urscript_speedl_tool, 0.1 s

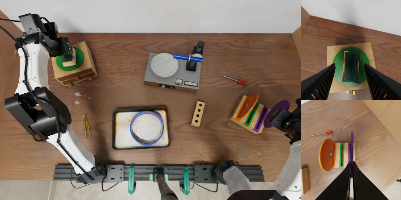R 497 608 144, 35 81 46, 82 -3 -56, 5. L -404 617 468, -14 82 56, 97 0 24, 66. Camera 786, 0 94 34, 100 0 0

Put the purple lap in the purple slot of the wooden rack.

speedl(in_tool([0.003, -0.003, -0.003, -0.04, 0.04, -0.04]), a=5) # right
rq_move(255) # right
speedl(in_tool([0.000, 0.000, 0.000, 0.00, 0.00, 0.00]), a=5) # left
rq_move(76) # left
